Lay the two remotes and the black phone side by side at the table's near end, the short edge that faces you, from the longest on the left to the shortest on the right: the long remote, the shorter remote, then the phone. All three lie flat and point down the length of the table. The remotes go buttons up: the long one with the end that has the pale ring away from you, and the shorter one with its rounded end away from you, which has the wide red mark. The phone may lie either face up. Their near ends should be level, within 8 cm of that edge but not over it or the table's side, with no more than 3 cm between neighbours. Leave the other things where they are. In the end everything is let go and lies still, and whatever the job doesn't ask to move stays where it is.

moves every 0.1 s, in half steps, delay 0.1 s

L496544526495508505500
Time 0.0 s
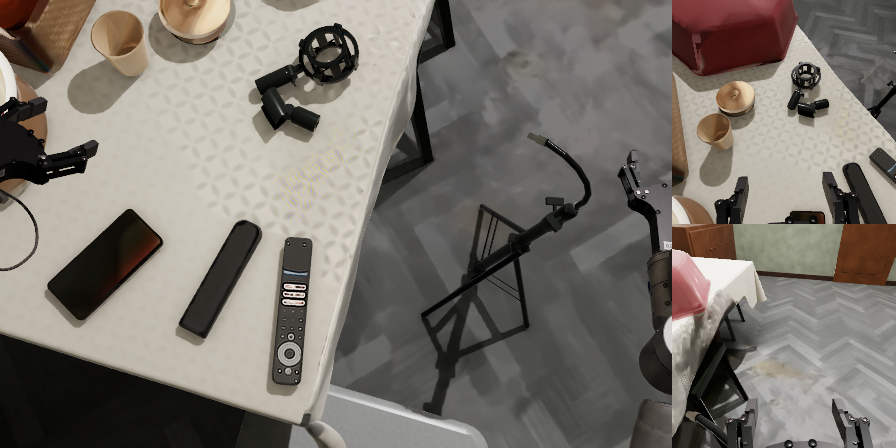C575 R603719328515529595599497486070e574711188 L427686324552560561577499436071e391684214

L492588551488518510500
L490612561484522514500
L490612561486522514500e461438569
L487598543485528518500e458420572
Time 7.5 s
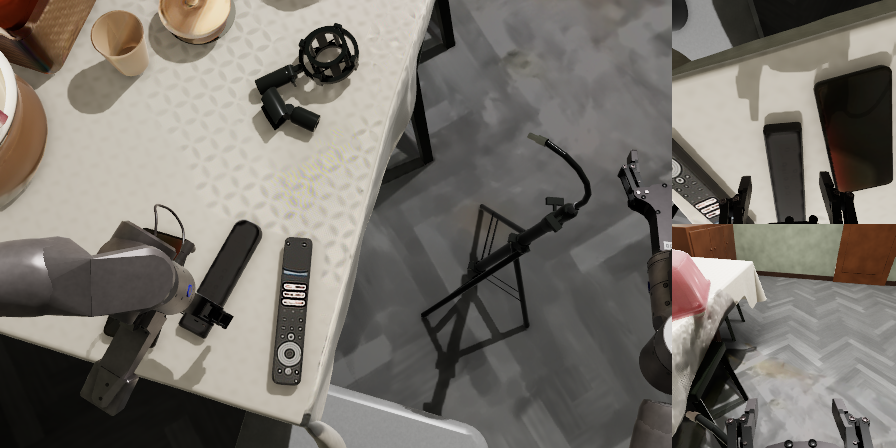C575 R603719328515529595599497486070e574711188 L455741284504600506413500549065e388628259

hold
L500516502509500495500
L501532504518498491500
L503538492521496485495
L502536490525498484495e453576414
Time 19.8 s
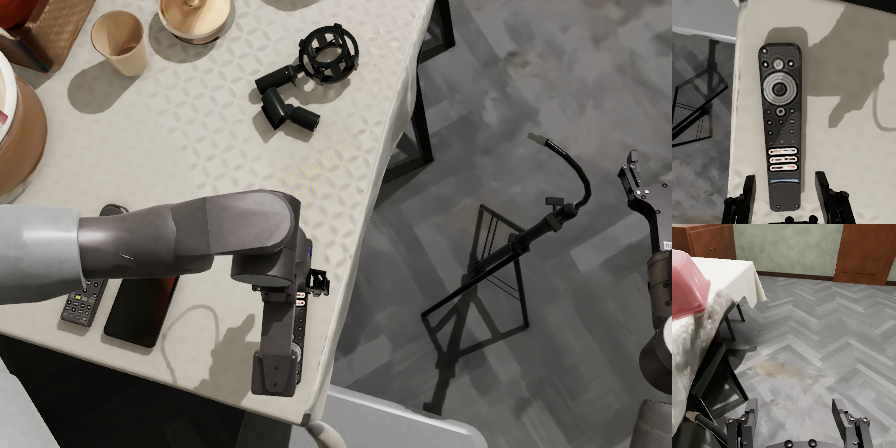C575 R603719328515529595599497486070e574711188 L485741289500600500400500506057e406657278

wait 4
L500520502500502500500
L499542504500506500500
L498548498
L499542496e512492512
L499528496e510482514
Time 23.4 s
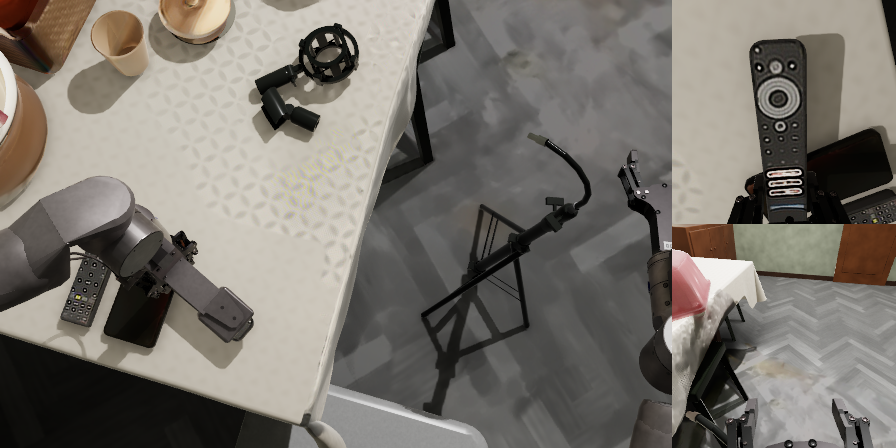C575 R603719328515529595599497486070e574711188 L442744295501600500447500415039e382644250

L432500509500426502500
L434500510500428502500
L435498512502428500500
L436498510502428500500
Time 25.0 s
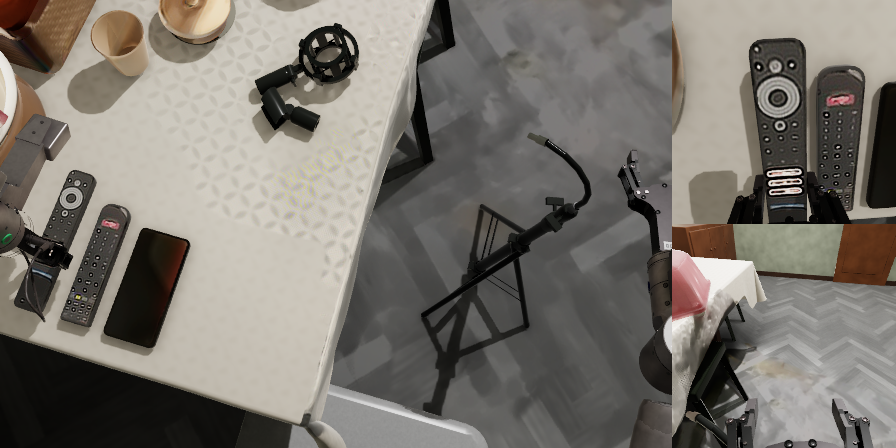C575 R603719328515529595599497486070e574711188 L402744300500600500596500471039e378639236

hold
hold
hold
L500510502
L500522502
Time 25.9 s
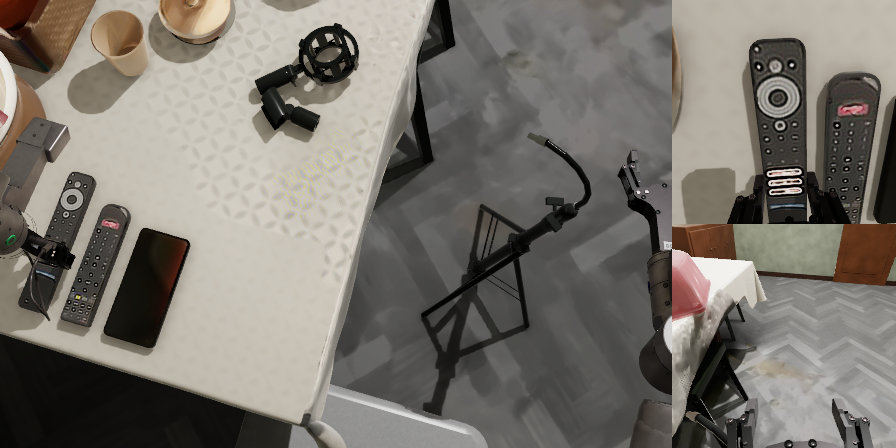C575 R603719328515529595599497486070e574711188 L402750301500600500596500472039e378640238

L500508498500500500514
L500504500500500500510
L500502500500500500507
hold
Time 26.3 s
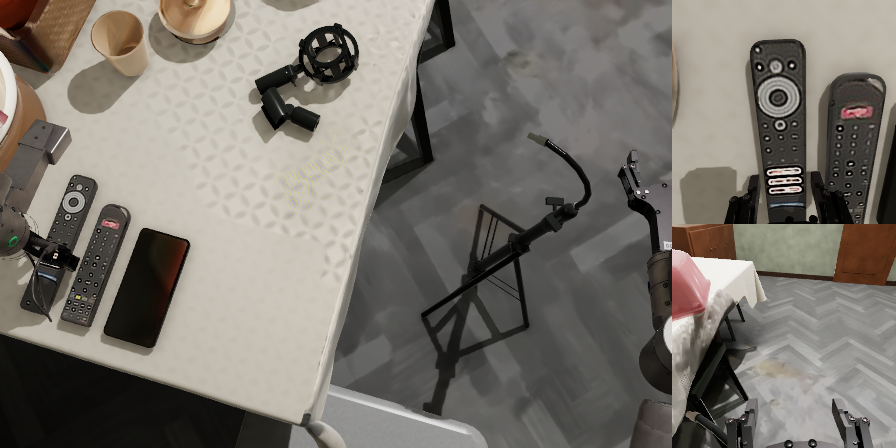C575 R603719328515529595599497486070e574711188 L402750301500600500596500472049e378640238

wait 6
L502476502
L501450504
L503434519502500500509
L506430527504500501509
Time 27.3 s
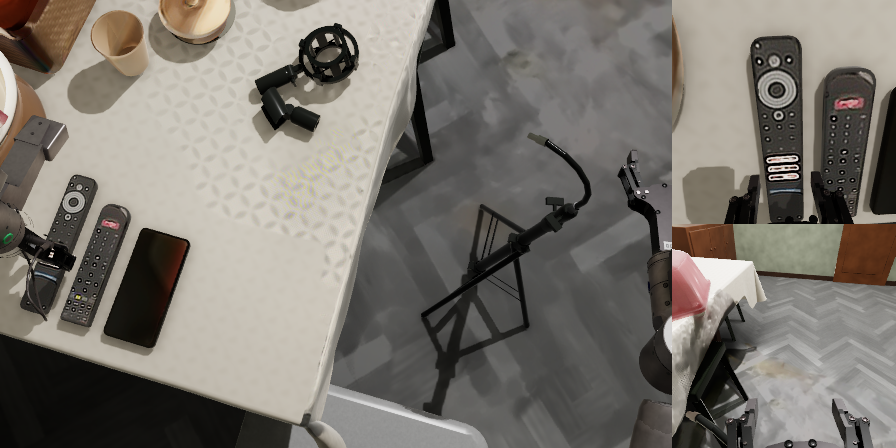C575 R603719328515529595599497486070e574711188 L402743301500600498596500472051e378639237

L509432534504500499515
L508434536502500498511
L505452521498500500510
L503460517498502502505e510454524
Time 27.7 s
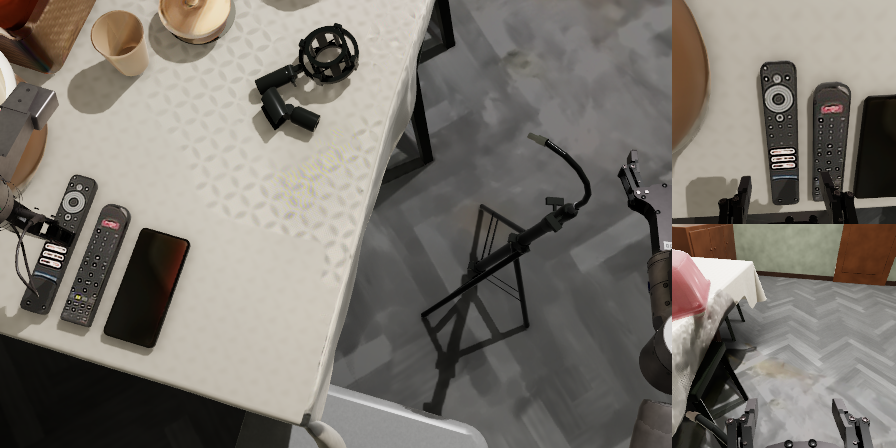C575 R603719328515529595599497486070e574711188 L403733307501600501596499472067e378635237

L504474511e509468518
L501488504
hold
hold
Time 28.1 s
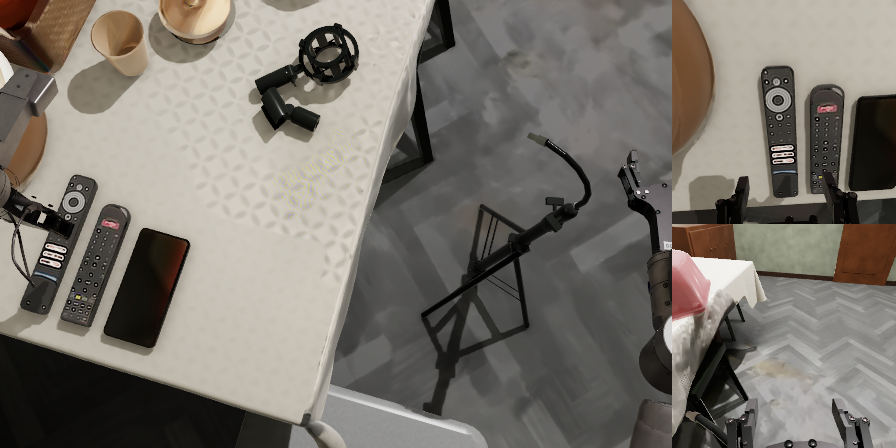C575 R603719328515529595599497486070e574711188 L404730308500600500596500471069e379631240

hold
hold
hold
hold
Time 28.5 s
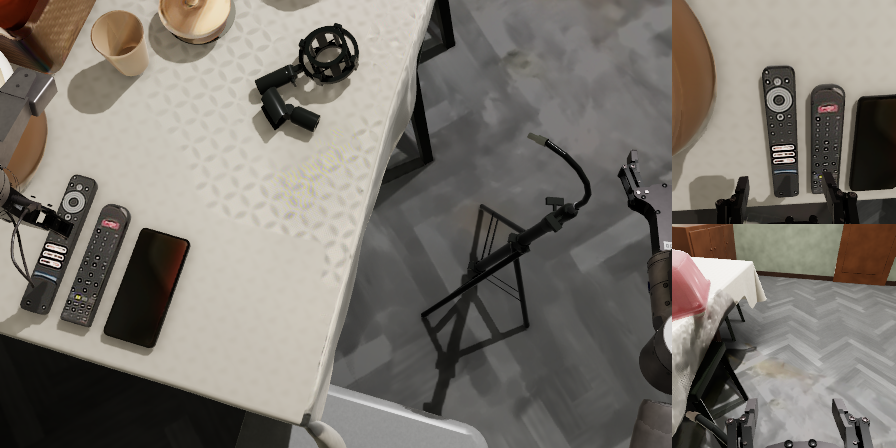C575 R603719328515529595599497486070e574711188 L404730308500600500596500471069e379631240

hold
hold
hold
hold
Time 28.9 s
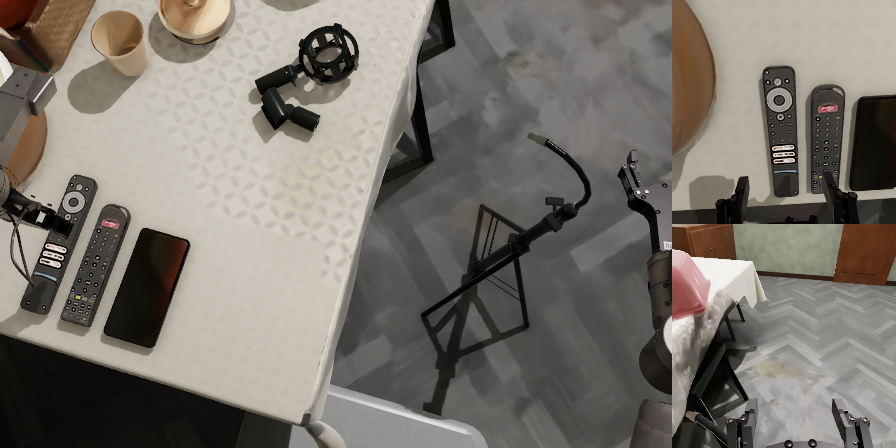C575 R603719328515529595599497486070e574711188 L404730308500600500596500471069e379631240

hold
hold
hold
hold
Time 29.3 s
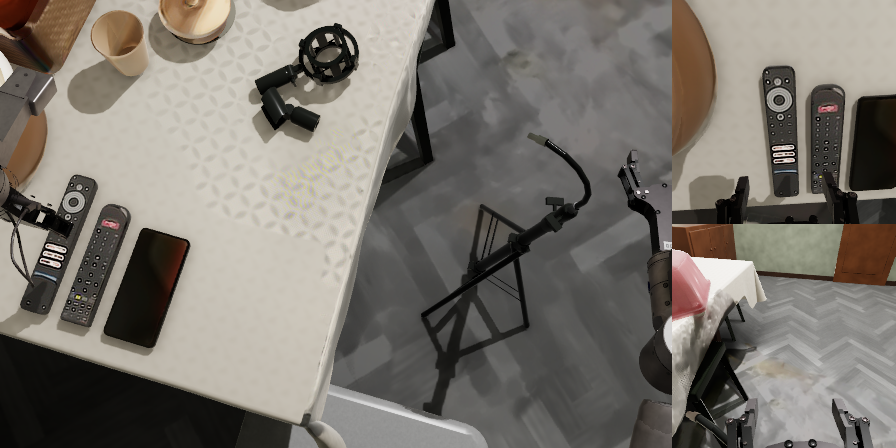C575 R603719328515529595599497486070e574711188 L404730308500600500596500471069e379631240

hold
hold
hold
hold
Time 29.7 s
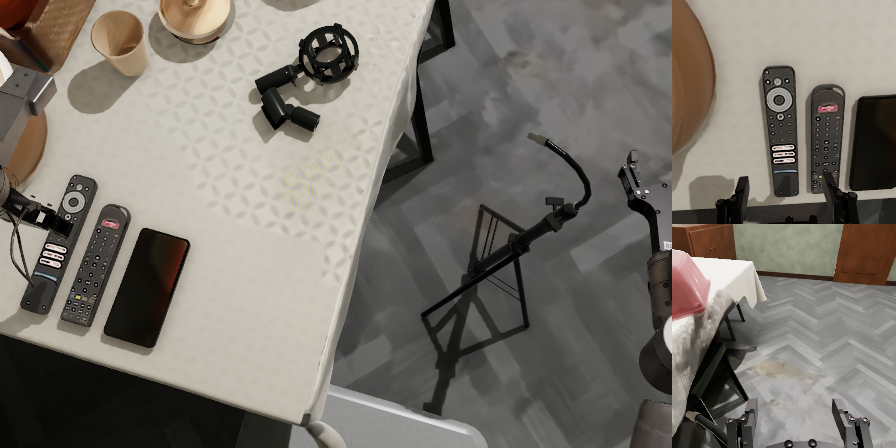C575 R603719328515529595599497486070e574711188 L404730308500600500596500471069e379631240

done
